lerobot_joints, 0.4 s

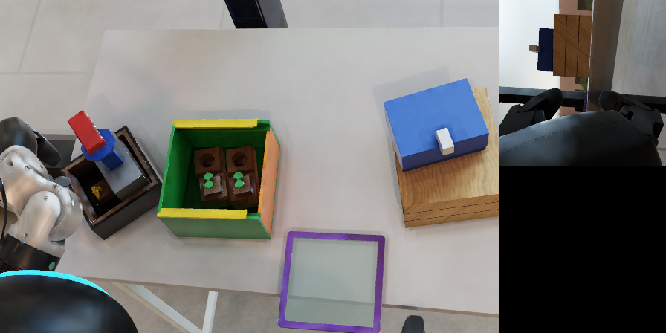R joints 32 0 -13 -9 99 33 -40, 181 -174 6, 100 -6 6, 5 -5 -100, 41, tips -21 61 130, -23 109 124, -51 43 53. L joints -31 32 -20 7 62 74 -40, 326 261 106, 15 -22 -96, 78 62 -2, 26, tips 20 64 126, 15 92 124, 47 33 51. Camera 1 -199 854, 40 25 -88, 12 -97 -23
{"right_j1.pos": 31.6, "right_j2.pos": 0.2, "right_j3.pos": -13.0, "right_j4.pos": -9.1, "right_j5.pos": 98.8, "right_j6.pos": 32.6, "right_j7.pos": -40.5, "right_grip.pos": 41, "right_thumb_x.pos": -21.3, "right_thumb_y.pos": 61.3, "right_thumb_z.pos": 130.5, "right_index_x.pos": -23.2, "right_index_y.pos": 108.8, "right_index_z.pos": 124.5, "right_middle_x.pos": -50.7, "right_middle_y.pos": 42.6, "right_middle_z.pos": 53.3, "left_j1.pos": -31.1, "left_j2.pos": 31.7, "left_j3.pos": -20.1, "left_j4.pos": 6.9, "left_j5.pos": 62.4, "left_j6.pos": 74.1, "left_j7.pos": -39.9, "left_grip.pos": 27, "left_thumb_x.pos": 19.7, "left_thumb_y.pos": 63.7, "left_thumb_z.pos": 126.1, "left_index_x.pos": 15.3, "left_index_y.pos": 91.6, "left_index_z.pos": 124.0, "left_middle_x.pos": 47.1, "left_middle_y.pos": 33.2, "left_middle_z.pos": 50.7}

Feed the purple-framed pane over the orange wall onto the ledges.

{"right_j1.pos": 31.5, "right_j2.pos": 2.5, "right_j3.pos": -12.6, "right_j4.pos": -9.6, "right_j5.pos": 98.2, "right_j6.pos": 34.1, "right_j7.pos": -42.4, "right_grip.pos": 47, "right_thumb_x.pos": -21.3, "right_thumb_y.pos": 61.5, "right_thumb_z.pos": 130.5, "right_index_x.pos": -22.9, "right_index_y.pos": 108.0, "right_index_z.pos": 124.3, "right_middle_x.pos": -50.7, "right_middle_y.pos": 42.6, "right_middle_z.pos": 53.3, "left_j1.pos": -31.1, "left_j2.pos": 31.7, "left_j3.pos": -20.1, "left_j4.pos": 6.9, "left_j5.pos": 62.4, "left_j6.pos": 74.1, "left_j7.pos": -39.9, "left_grip.pos": 32, "left_thumb_x.pos": 19.7, "left_thumb_y.pos": 64.1, "left_thumb_z.pos": 126.1, "left_index_x.pos": 15.3, "left_index_y.pos": 91.6, "left_index_z.pos": 124.0, "left_middle_x.pos": 47.1, "left_middle_y.pos": 33.2, "left_middle_z.pos": 50.7}
